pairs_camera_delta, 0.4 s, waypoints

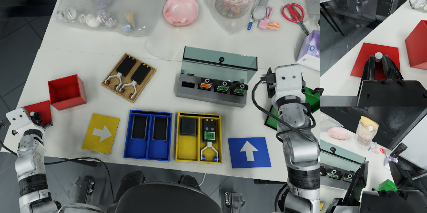R 316 -97 546, 19 -80 57, 90 -10 -43, 45. L -425 28 707, -41 -55 73, 88 -44 17, 16. Camera 692, 0 -35 -94

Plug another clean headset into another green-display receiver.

R: position x=+71 y=+80 z=+44 rotation rx=-5.5 ry=-12.3 rz=+25.0 grip=-1 | L: position x=+0 y=+0 z=+0 rotation rx=+0.1 ry=+0.0 rz=-0.1 grip=-15
